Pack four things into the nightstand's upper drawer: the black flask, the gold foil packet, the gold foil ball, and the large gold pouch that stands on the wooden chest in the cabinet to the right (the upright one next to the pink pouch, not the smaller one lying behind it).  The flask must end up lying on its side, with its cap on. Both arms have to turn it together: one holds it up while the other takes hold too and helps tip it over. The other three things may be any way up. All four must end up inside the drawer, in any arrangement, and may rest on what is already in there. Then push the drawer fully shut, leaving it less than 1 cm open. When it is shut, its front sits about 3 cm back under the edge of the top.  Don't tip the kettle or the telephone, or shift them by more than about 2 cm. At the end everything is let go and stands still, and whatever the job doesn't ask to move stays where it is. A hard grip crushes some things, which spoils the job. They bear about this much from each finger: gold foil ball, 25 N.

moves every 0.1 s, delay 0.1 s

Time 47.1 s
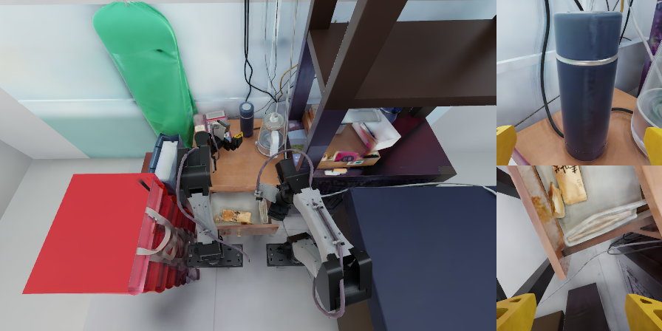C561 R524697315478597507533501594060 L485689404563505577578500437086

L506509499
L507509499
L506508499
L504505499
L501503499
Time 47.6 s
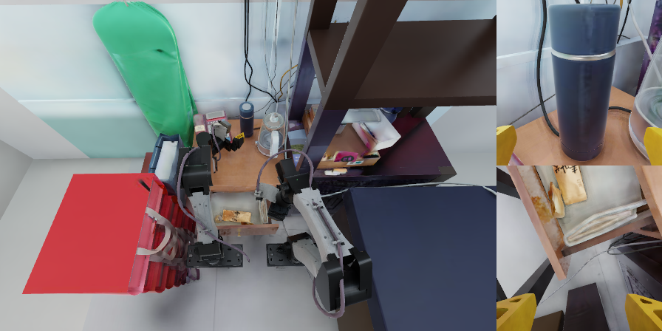C561 R524697315478597507533501594060 L486691404563506577577499436086

hold
L500502499
L500502499
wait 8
L513500508499501500500
L525501517498502499500
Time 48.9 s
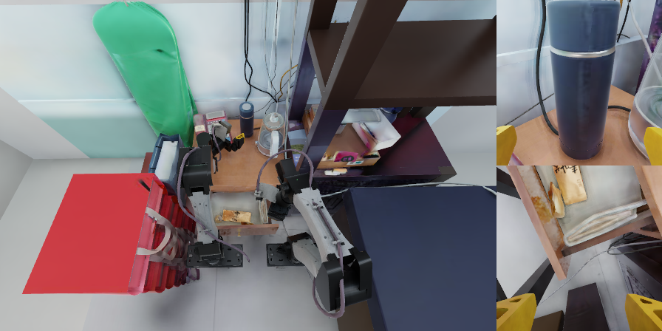C561 R524697315478597507533501594060 L488693404564507577577497436087

L522499517
L518491522
L514488526502498500500
L516488528503498500500
L517489526503498500500
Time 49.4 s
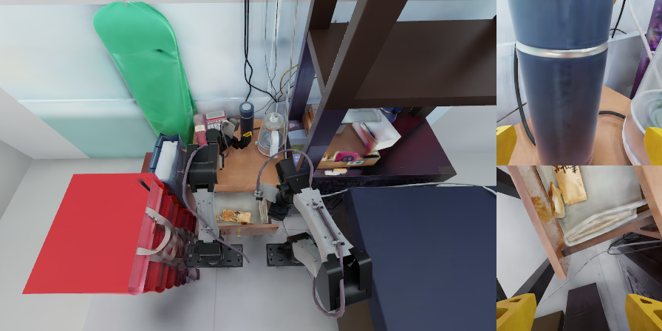C561 R524697315478597507533501594060 L498694410566508575575496434087

L515490525
L513490526
L513490525
L514490523
L504487516503499500500
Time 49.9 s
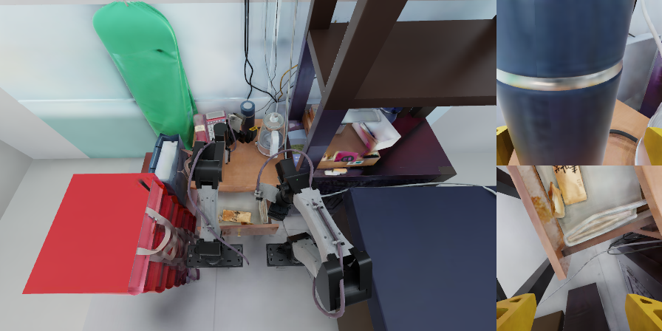C561 R524697315478597507533501594060 L502695418564509577577496436087

L493485509504499500500
L492485507504499500495
L494485506504500500495
L496485506504500500494
L496485505504500500494
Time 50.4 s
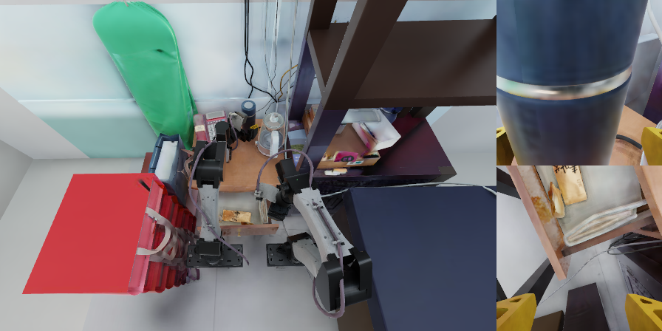C561 R524697315478597507533501594060 L502695418563509577577496437081

L496485505504500500494
L497485505504500500494
L497485505504501500494
L498486504503501500494
L499489503502501500494
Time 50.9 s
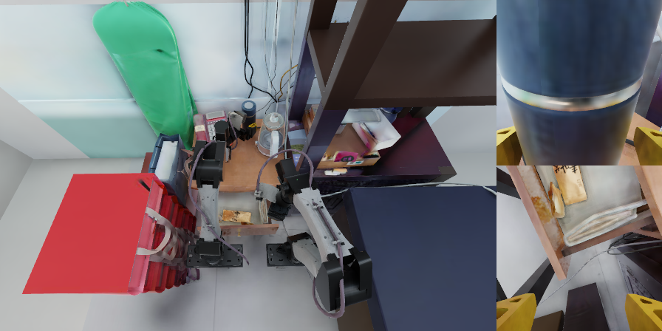C561 R524697315478597507533501594060 L502693420563507577578497437071

L500494501501501500494
L500495500501500500494
L501495499501500500494
L501496499501500500495
L501496499501500500495
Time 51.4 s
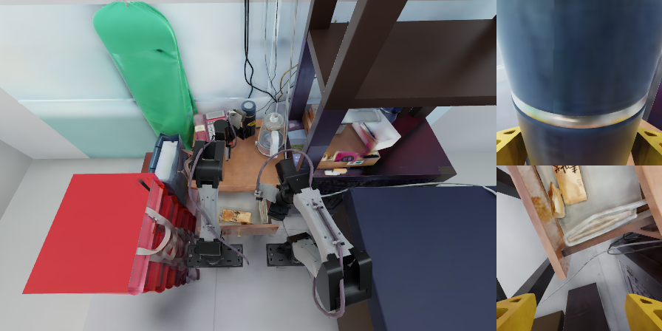C561 R524697315478597507533501594060 L501692420563507577578497437066

R495497502502501504500 L501496499501500500507
R491494505504501509500 L501496499
R484490507507501516506 L501496499
R477486511510501522506 L501496499
R473486509510500526507 L500486498
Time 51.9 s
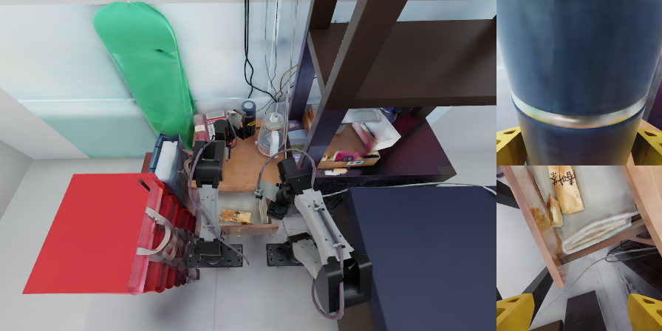C561 R520693319465592516536497593067 L501692420563507577578497437066

R472487506509499527505 L499476497
R471486505508499528506 L498466493
R470485505508499528500 L497458490
R470484506507499529506 L495457484
R471484506506499529505 L493460480
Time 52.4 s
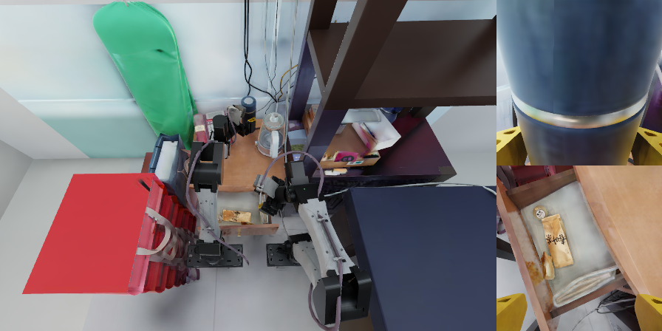C561 R512688324441575529536493593076 L501681418563507577577497437066

R472483507504497530506 L490466476
R472483507502496530500 L487470474
R472482509501493529505 L484477470
R473484509498491529500 L483482468
R474485510497489528500 L481488466
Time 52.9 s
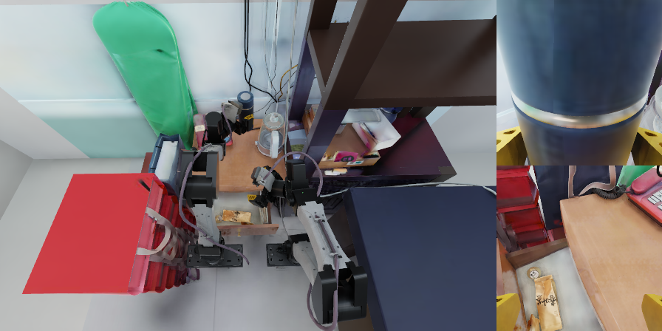C561 R501680333418546534534491594084 L497668407563506578578498437066

R475486509495488528500 L480492465
R476486508494487527506 L480494464
R476487506492486527506 L481495464
R477490505490485526505 L482495464
R476494504486484524500 L483496463
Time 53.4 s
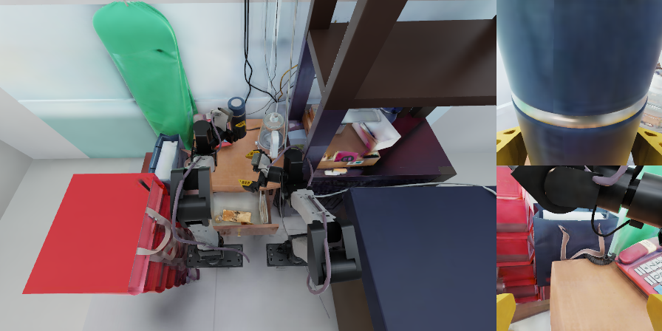C561 R492669345404508527525482595091 L488663392562505578578497438066

R481502500481485519500 L485496462
R485506500477487514500 L486497462
R491506498479491508500 L488497462
R494502499483495504500 L488498462
R496498498490497502500 L490499462
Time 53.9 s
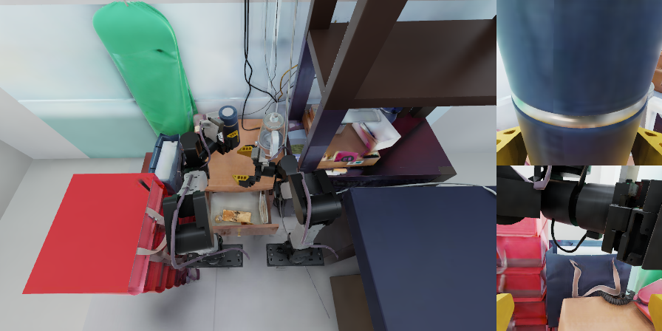C561 R488670346401492514514498599092 L482658376562505578578498438066

R496497498496498501500 L491499461
R497497499 L492499461
R497497499 L493500463
R498498499 L496503475
R498499499 L496505479
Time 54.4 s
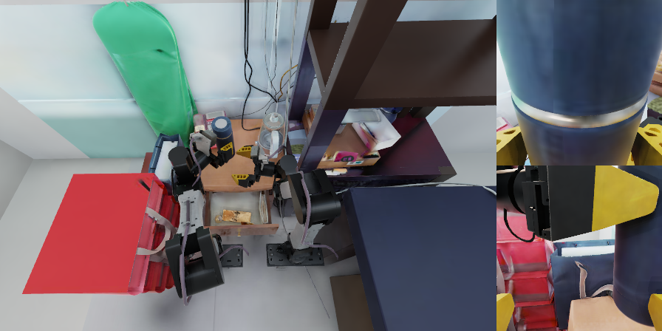C561 R487669346401492513513502599092 L479653361562504578578499438066

L496508481497502500500
L495508481
L497505484
L497507487
L497509490
